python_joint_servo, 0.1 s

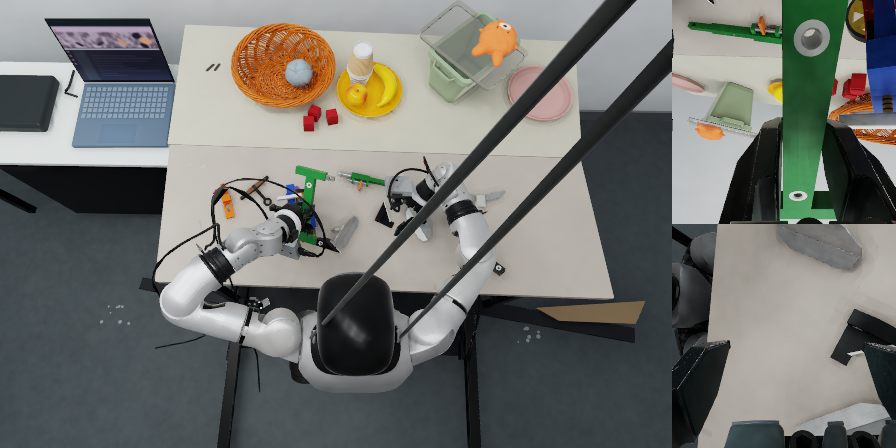R joints -85 -52 75 37 43 19 92, 289 -108 92, -34 52 -78, 92 3 -38, 81. L joints -123 95 -100 -36 40 -27 -31, 287 99 177, 66 -38 -65, 33 92 -20, 20. Camera -37 39 1046, 31 0 -95, 1 -100 1
right.servo_j([-1.477, -0.907, 1.302, 0.652, 0.746, 0.337, 1.605])
right.gripper.move(0.081)
left.servo_j([-2.139, 1.651, -1.751, -0.620, 0.702, -0.472, -0.549])
left.gripper.move(0.020)

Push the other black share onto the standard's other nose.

right.servo_j([-1.563, -0.787, 1.471, 0.776, 0.689, -0.005, 1.601])
right.gripper.move(0.082)
left.servo_j([-2.135, 1.708, -1.756, -0.611, 0.651, -0.528, -0.476])
left.gripper.move(0.000)
